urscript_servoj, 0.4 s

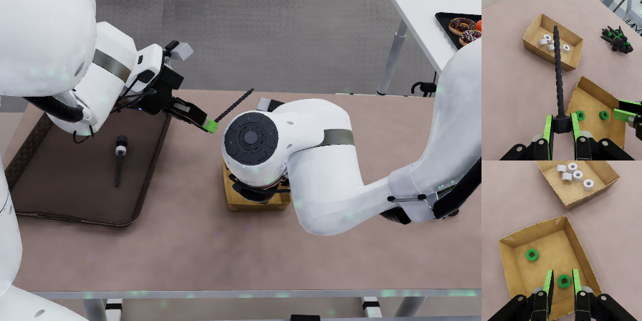R joints 76 13 -15 -118 -47 128 114, 391 54 65, 57 -20 -79, -33 -94 0, 28. L joints -24 4 15 -132 -71 125 92, 515 169 97, 7 -79 -61, -78 -42 47, 25. Camera -256 197 709, 73 -10 -67, -7 -99 8
servoj([1.3342, 0.2336, -0.2531, -2.0681, -0.8227, 2.2400, 1.9874]) # right
rq_move(173) # right
servoj([-0.4220, 0.0637, 0.2651, -2.3085, -1.2360, 2.1740, 1.6055]) # left
rq_move(181) # left

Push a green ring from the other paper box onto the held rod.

servoj([1.3331, 0.2862, -0.2555, -2.0674, -0.8493, 2.2663, 2.0331]) # right
rq_move(174) # right
rq_move(255) # left
